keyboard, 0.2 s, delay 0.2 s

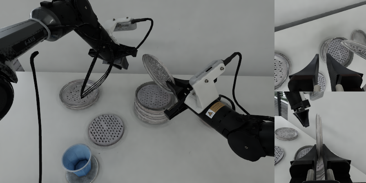R 111 310 339, -52 14 84, 77 -34 54, 12. L -41 322 437, 43 85 31, 87 -30 -39, 16. Camera 496, 2 71 70, 100 -3 0

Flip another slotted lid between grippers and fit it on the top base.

R> i12 q3 l20 x12 L> d6 f4 w5 i1 e3 j1
